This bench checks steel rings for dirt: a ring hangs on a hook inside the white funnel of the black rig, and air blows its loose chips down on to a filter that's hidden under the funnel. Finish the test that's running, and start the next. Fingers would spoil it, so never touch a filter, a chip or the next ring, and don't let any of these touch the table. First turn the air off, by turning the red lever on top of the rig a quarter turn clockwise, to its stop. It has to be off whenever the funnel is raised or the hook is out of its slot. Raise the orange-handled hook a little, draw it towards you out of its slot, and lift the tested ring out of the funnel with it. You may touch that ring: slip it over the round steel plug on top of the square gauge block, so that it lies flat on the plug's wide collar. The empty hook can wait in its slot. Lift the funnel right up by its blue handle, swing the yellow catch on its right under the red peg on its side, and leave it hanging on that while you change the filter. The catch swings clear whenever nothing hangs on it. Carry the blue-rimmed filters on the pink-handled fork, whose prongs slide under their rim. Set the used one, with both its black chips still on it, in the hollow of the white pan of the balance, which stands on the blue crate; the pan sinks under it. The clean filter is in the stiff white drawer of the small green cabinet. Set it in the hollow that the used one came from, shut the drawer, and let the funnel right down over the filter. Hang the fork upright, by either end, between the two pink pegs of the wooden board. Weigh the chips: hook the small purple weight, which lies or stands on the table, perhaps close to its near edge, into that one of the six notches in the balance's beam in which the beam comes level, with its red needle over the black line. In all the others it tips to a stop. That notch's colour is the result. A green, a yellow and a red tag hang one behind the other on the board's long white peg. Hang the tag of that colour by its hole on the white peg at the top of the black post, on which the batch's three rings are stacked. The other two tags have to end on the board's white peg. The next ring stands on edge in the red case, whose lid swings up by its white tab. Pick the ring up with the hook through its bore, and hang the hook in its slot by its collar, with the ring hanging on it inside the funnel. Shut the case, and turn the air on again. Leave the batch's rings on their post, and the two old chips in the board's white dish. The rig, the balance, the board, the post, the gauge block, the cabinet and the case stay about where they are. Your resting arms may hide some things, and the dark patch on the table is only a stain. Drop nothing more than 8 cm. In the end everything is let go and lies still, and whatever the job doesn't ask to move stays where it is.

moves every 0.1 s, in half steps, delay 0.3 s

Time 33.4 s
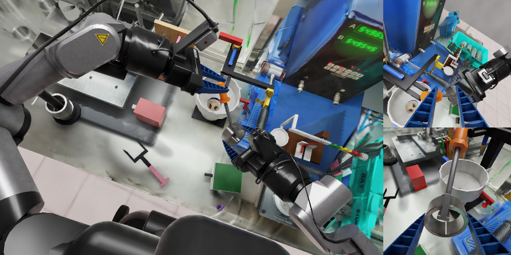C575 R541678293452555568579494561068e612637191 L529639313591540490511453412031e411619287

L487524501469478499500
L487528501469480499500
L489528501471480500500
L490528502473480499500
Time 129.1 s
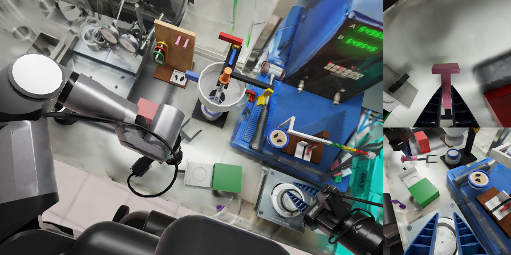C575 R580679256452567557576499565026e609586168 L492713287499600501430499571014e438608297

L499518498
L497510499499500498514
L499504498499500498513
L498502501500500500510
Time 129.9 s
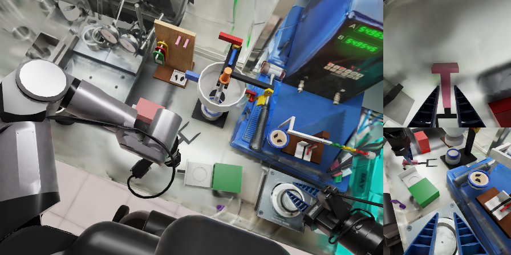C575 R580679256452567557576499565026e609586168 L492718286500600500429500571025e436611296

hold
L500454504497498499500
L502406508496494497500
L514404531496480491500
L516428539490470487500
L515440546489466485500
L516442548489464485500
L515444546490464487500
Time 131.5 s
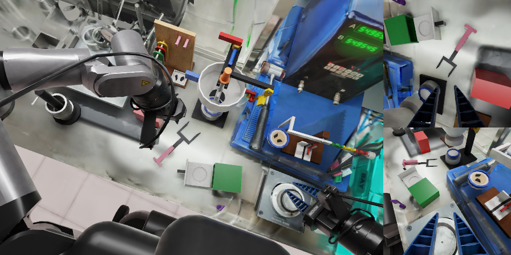C575 R580679256452567557576499565026e609586168 L498681306530594483406532512025e420598291

L513448542485466487500
L512450541485468487500
L510454540484466490500
L508458536482466491500
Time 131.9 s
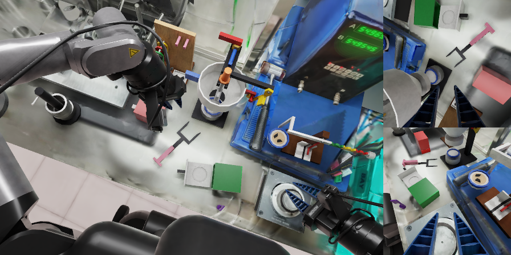C575 R580679256452567557576499565026e609586168 L501671314542589482410540485025e418597290

L511458537484468490500
L510462535482470491500
L511466532481470491500
L511474528481472493500
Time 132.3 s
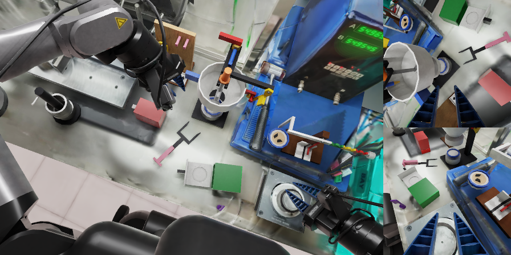C575 R580679256452567557576499565026e609586168 L502663321551584483418542461025e418597290

L508478523481476493500
L507484521478476495500
L506490522476474496500
L503496512485484496500
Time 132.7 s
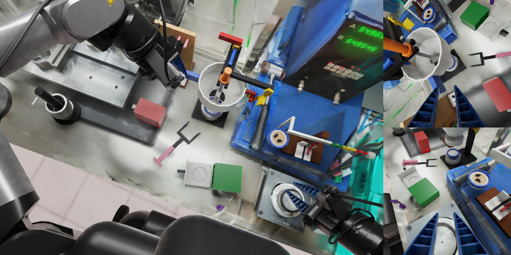C575 R580679256452567557576499565026e609586168 L504658327559579484432539439025e419597291

L500504509481486498500
L502508510475482498500
L502508508482488500500
L500510504484490499500
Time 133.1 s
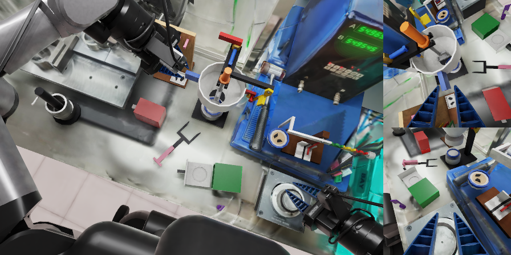C575 R580679256452567557576499565026e609586168 L505656331564574482443531424025e422599292

L500510504479488499500
L498512505479488499500
L500508504487492500500
L502508504489492501500
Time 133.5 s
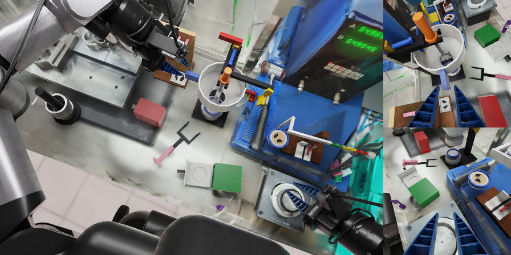C575 R580679256452567557576499565026e609586168 L505658333567571478452518414025e425602293

L504506503487492500500
L501508502487492500500
L501508502488492499500
L501506502488494499500
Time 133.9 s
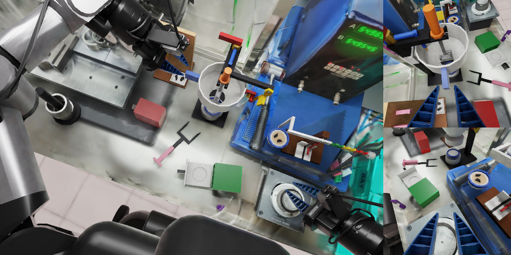C575 R580679256452567557576499565026e609586168 L505660334569568475458510410025e428604295

L501504502491494500500
L503504501496496500507
L504506498496498500507
L505506497
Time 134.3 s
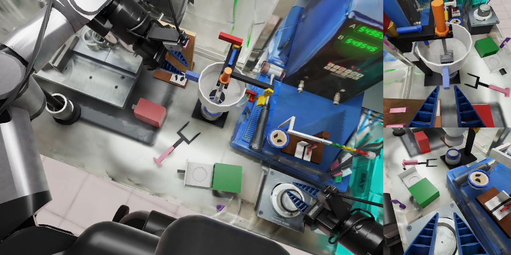C575 R580679256452567557576499565026e609586168 L506661334571566474463503407025e430606295

L505506497
L505504497497498499500
L505506497496498500500
L505506497496498500500e507494501
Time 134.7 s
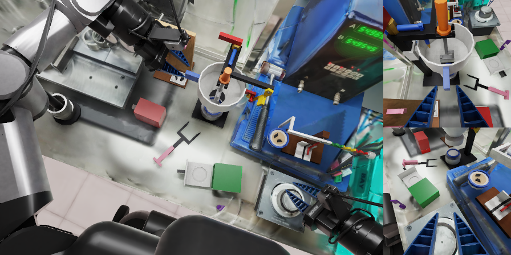C575 R580679256452567557576499565026e609586168 L506662334571565473463502407032e431607295

L504502498e505490502
hold
hold
hold
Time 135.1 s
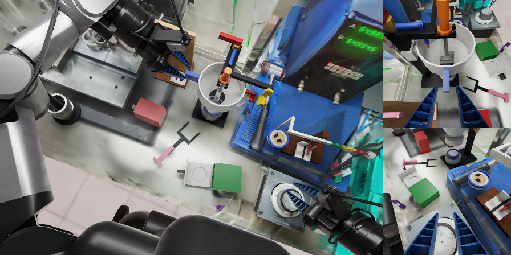C575 R580679256452567557576499565026e609586168 L507664334571565473465499406032e432607296

hold
hold
hold
hold
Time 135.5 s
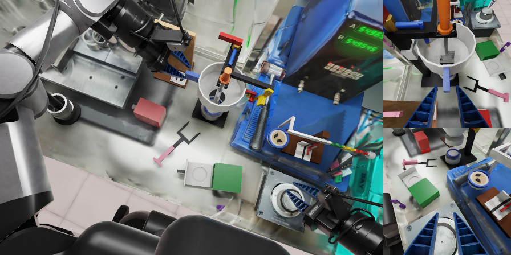C575 R580679256452567557576499565026e609586168 L507663334571565473465499406032e432607296

hold
L505506497
L511510495
L513512494
L510512493
L508512494
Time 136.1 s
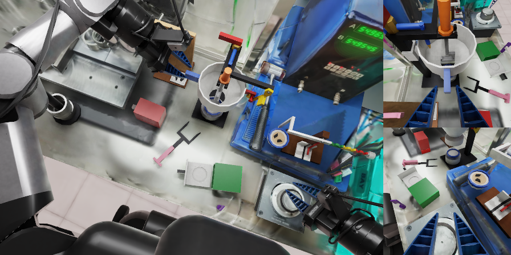C575 R580679256452567557576499565026e609586168 L508663334572565473465500406032e432606296

L508512494
L508512494
L506510495
L505510496
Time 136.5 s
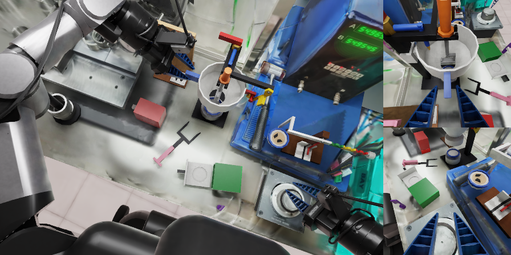C575 R580679256452567557576499565026e609586168 L511665333572564473465500406032e432607296

L505510496
L505508496
L503506496500500500468
L501506497500500500468
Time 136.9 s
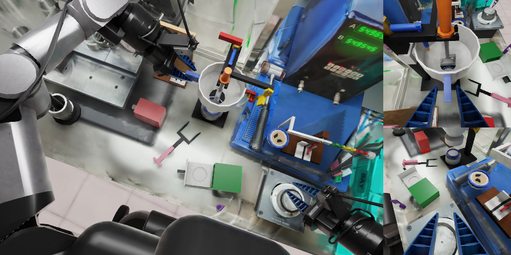C575 R580679256452567557576499565026e609586168 L512666333572564473465500406032e433607296

L497504499498500501483
L498504501500500500489
L498504501500500500489
L498504501500500500489
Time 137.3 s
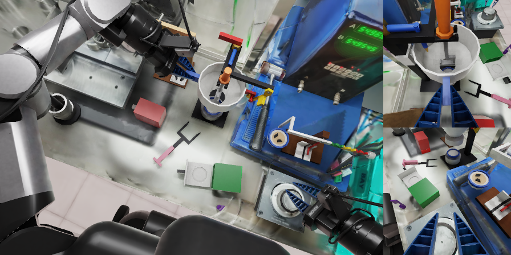C575 R580679256452567557576499565026e609586168 L512666332572564473465500406012e433608296

L498504501
L498504501
L498504501
L498504501
L498498501
L498492501
L498486501
L498482501
L498488501
L498494501
